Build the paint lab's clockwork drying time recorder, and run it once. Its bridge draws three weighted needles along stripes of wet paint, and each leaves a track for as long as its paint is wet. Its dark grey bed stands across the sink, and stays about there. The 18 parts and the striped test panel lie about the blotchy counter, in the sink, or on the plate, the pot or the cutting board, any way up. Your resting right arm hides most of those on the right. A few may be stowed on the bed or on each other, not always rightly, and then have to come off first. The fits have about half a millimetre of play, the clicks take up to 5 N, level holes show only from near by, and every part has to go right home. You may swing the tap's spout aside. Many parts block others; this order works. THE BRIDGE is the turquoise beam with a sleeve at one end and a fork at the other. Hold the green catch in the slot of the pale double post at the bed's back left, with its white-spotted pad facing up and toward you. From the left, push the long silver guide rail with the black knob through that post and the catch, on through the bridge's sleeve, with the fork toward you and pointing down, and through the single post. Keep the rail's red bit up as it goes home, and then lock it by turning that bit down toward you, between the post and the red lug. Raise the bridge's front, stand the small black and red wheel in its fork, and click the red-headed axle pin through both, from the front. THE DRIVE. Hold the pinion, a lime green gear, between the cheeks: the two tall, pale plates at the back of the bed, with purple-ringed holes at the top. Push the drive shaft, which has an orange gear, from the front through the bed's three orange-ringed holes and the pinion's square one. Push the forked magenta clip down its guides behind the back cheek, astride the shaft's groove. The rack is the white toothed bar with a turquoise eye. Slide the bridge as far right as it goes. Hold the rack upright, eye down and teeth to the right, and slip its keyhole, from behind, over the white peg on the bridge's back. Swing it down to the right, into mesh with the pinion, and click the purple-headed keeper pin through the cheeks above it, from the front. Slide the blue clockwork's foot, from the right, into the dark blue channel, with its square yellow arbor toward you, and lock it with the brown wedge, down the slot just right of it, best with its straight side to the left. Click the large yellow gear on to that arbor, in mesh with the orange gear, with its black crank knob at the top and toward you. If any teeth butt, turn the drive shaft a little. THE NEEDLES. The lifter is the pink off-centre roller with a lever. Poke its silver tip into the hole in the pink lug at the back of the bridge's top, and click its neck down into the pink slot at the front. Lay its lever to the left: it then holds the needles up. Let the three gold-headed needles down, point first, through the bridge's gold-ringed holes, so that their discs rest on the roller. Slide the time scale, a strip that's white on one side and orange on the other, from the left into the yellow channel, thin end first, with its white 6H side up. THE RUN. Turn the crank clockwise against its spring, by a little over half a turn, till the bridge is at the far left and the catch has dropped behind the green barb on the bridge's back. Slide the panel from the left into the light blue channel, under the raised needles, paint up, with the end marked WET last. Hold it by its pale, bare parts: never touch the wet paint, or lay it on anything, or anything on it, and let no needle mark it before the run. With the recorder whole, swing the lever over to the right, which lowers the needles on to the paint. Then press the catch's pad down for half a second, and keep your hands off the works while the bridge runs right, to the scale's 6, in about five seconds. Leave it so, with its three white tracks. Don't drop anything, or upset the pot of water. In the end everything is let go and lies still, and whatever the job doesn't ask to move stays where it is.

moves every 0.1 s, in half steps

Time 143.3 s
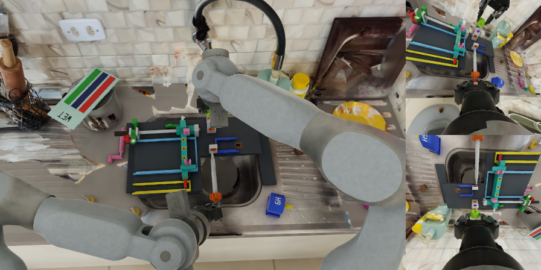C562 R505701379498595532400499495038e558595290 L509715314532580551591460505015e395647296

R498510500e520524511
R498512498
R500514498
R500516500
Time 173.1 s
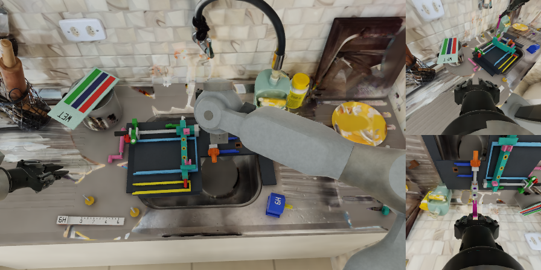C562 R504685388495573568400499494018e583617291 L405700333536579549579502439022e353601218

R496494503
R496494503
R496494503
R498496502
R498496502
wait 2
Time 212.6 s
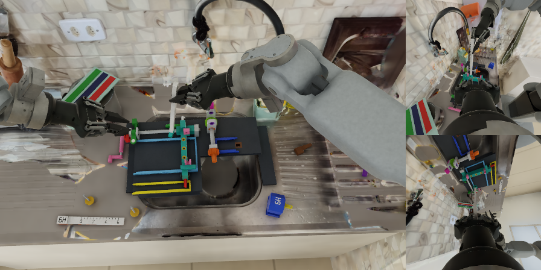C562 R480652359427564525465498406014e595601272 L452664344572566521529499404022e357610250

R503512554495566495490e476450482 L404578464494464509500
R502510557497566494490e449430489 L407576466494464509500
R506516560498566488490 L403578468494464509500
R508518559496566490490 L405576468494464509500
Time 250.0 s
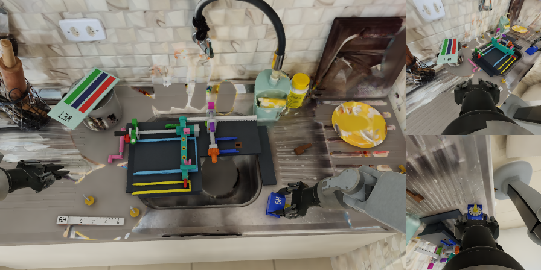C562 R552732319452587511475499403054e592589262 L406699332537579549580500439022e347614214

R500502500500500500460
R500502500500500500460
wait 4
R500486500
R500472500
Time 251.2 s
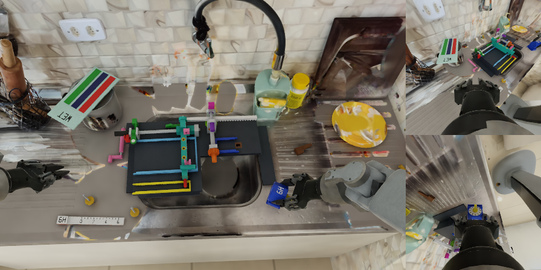C562 R551722324456587521454498411054e589582255 L406699332537579549580500439022e347614214

R476474547500560500490
R473472552500560500490
R469472554498560500490
R465468565502560500490
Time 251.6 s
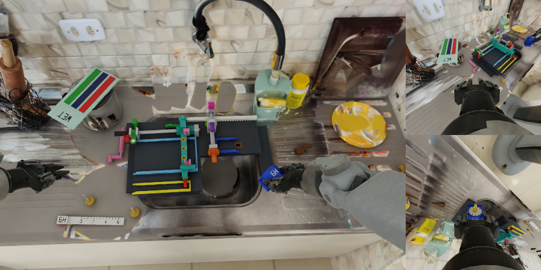C562 R547716337471587539418498443054e584578255 L406699332537579549580500439022e347614214

R460466574502560500490
R457466579498558500490
R454478597500550498490
R453490612502544498490
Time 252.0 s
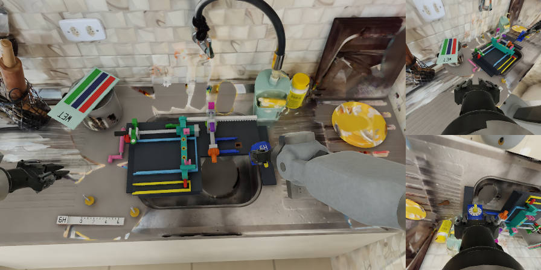C562 R540711354490588547401497483054e574577263 L406699332537579549580500439022e347614214

R461502590502528498490
R469504568502516500490
R486504535500508500490e492518526
R492500514e506510509
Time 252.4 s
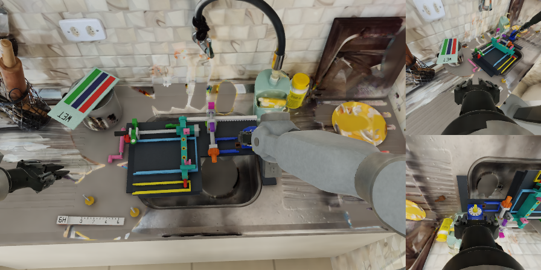C562 R536712365496588548400498495054e567580273 L406699332537579549580500439022e347614214

R496498503
R498498502
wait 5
R496504499502500500490
R493508495
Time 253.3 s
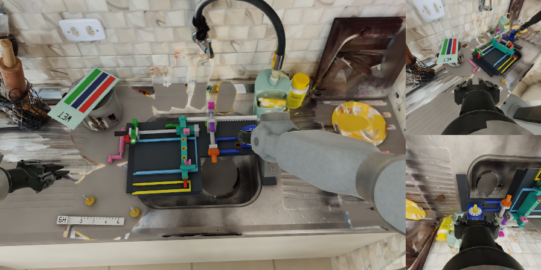C562 R535712365495587549400498495054e567581273 L406699332537579549580500439022e347614214

R495510493
R495510493502500498490
R493512495504500497490e509510506
R492512491e515510505
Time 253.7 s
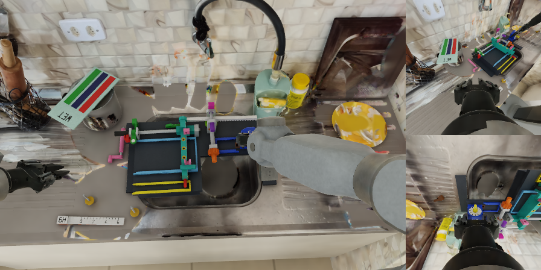C562 R534714365497586550400499495054e568582274 L406699332537579549580500439022e347614214

R495506493
hold
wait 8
R500502500
hold
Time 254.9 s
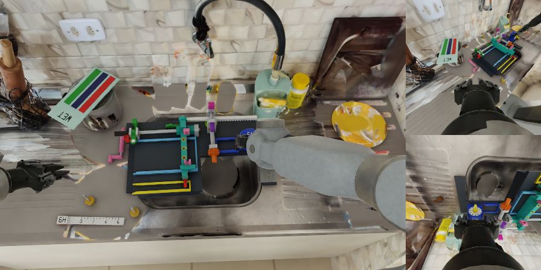C562 R534715364496586550400499495054e569582275 L406699332537579549580500439022e347614214

R500504498
R500506498
R500506498
R500504498
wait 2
R498502500
R496502501
R494502499
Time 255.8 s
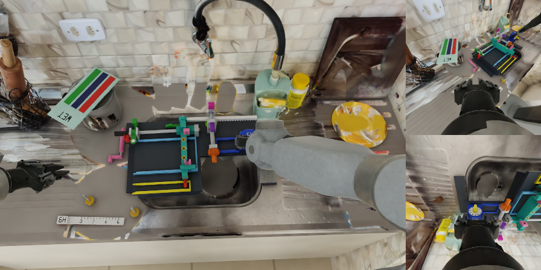C562 R533715364496586550400499495054e569583275 L406699332537579549580500439022e347614214

R494502499
R492502499
R491502497e509506503
R500500500
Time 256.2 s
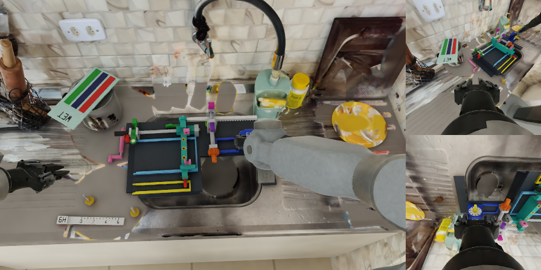C562 R533715364497586551400500495054e569583275 L406699332537579549580500439022e347614214

R500500500500500500490
hold
hold
hold
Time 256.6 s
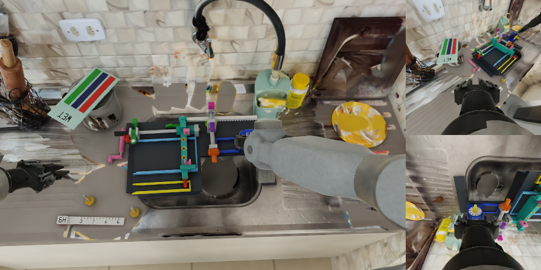C562 R533715364497586551400500495054e569583275 L406699332537579549580500439022e347614214

R500500500500500500514
hold
hold
R500500500500500500494
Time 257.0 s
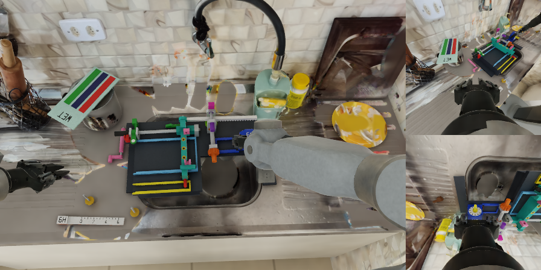C562 R533715364497586551400500495065e569583275 L406699332537579549580500439022e347614214

R500500500500500500491
R500500500500500500494
hold
hold
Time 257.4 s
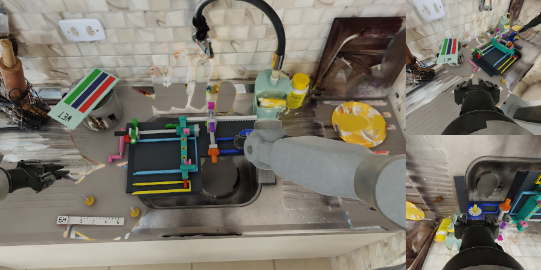C562 R533715364497586551400500495058e569583275 L406699332537579549580500439022e347614214

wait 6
R496502499
R492502499498498502500
R489502498
R490500500
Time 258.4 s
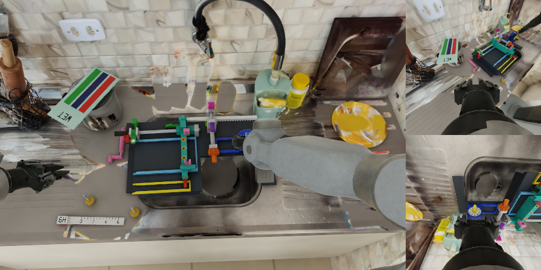C562 R532715364496587550400499494058e569583276 L406699332537579549580500439022e347614214

R490500500
R488500500
R488500500
R486500500e505506505
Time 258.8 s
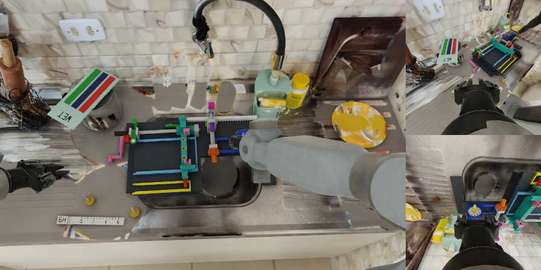C562 R529715364496587550400499494058e568584276 L406699332537579549580500439022e347614214

R488500500e507508505
R486500500
R486500500
R486498502
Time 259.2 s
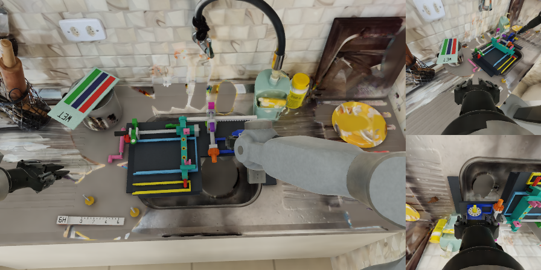C562 R527715363496587550400499494058e568584277 L406699332537579549580500439022e347614214

R486498502
R486500500
R486500500e507508505
R486500500e509510505
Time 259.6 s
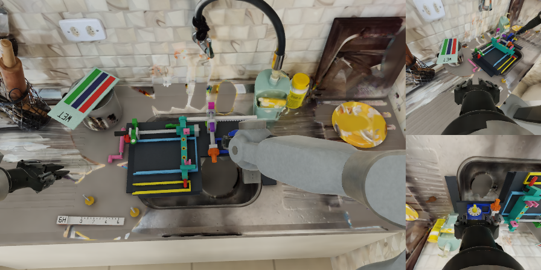C562 R524715363496587550400499494058e567585278 L406699332537579549580500439022e347614214

R486500500
R488500500
R488500500
R484500501
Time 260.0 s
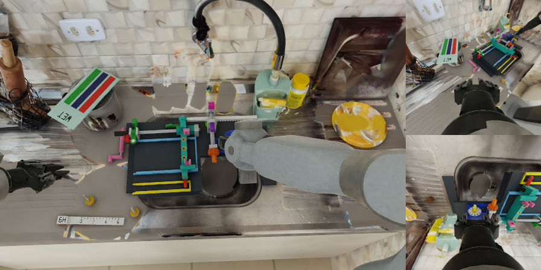C562 R522715363496587550400499494058e567586279 L406699332537579549580500439022e347614214

R488498500
R494498501e511508502
Re513508502
hold
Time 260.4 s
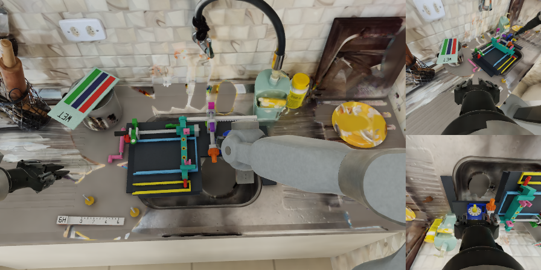C562 R520715363496587550400499494058e568586279 L406699332537579549580500439022e347614214

hold
R502500502500500500512
R502500502500500500512
R502500500500500500509
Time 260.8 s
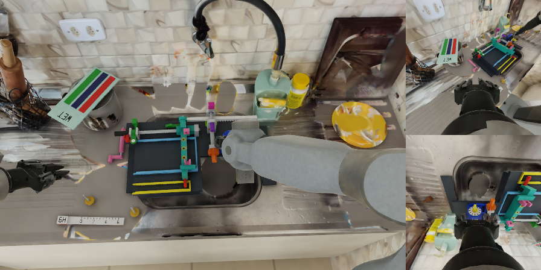C562 R520715363496587550400499494069e568587279 L406699332537579549580500439022e347614214

hold
hold
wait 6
R499490494500500500509
R498482490500500500509
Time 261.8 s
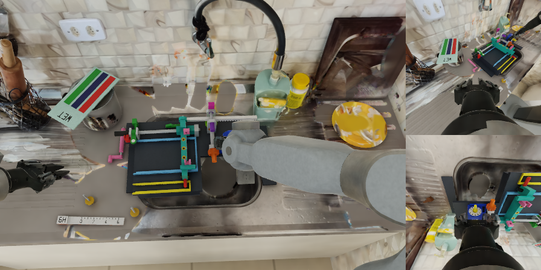C562 R521714362496587550400499494075e569586278 L406699332537579549580500439022e347614214

R502462475502502500506
R506450464
R531454444504504499500
R559468429504508499500
